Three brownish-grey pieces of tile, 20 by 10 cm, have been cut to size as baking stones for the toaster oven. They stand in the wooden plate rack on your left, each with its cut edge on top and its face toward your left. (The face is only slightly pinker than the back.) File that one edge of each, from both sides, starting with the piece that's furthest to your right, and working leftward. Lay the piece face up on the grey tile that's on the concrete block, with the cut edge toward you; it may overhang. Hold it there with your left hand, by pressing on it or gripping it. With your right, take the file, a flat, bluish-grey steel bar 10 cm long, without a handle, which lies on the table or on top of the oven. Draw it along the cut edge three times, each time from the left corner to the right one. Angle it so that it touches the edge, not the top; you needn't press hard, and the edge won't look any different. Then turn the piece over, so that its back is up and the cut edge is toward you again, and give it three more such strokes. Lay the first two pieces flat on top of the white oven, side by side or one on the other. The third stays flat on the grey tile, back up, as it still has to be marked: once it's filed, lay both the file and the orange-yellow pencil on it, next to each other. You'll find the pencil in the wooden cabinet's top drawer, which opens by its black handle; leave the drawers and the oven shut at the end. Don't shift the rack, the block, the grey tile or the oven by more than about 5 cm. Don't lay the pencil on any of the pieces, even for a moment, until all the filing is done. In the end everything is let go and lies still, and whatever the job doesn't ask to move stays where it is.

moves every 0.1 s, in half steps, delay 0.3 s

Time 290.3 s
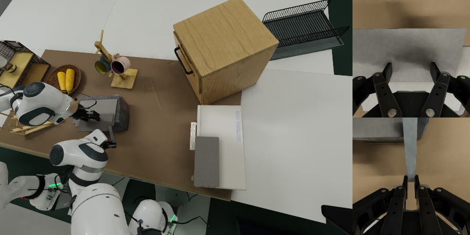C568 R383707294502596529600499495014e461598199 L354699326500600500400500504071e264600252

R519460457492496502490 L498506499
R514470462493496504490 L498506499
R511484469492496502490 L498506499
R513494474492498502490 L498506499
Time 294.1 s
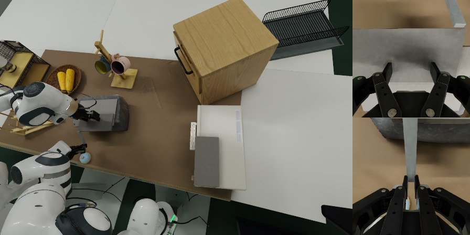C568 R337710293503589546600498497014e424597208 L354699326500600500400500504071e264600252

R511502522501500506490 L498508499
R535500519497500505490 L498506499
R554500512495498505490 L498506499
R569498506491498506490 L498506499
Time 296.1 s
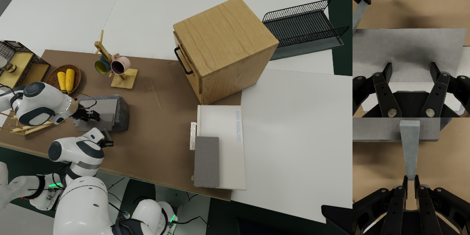C568 R377712296503596527600498496014e450596204 L354699326500600500400500504071e264600252

R531498491495498503490 L498508499
R521484475 L498506499
R513470460 L498506499
R508470465 L498508499
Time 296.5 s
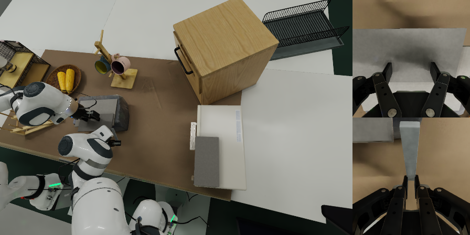C568 R386711295502598522600499496014e458598201 L354699326500600500400500504071e264600252

R505476476 L498508499
R505486487 L498506499
R504496493 L498506499
R503498497 L498506499
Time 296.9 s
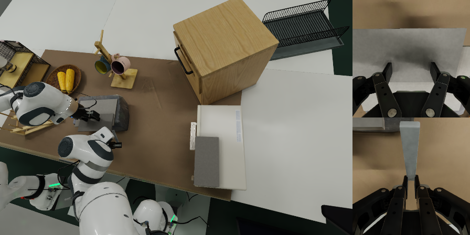C568 R388708291502598520600499497014e463599199 L354699326500600500400500504071e264600252

L498506499
R503498503 L498506499
R503498503 L498506499
L498506499
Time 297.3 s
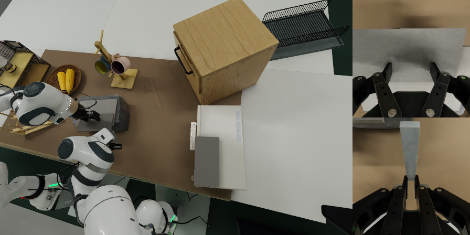C568 R389707289500598519600500497014e466600197 L354699326500600500400500504071e264600252

L498506499
L498506499
L498506499
L498506499
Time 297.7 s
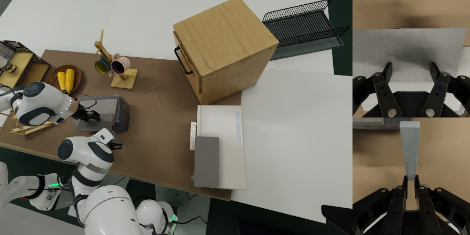C568 R389707290501598520600500497014e466600197 L354699326500600500400500504071e264600252

R470502503 L498506499
R439504504 L498506499
R412506508 L498506499
R416508511 L498508499
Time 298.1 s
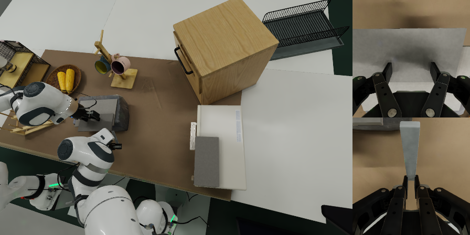C568 R389707290501598521600500497014e466600197 L354699326500600500400500504071e264600252

R406508520 L498506499
R399510524 L498506499
R387508524 L498506499
R405508524 L498506499
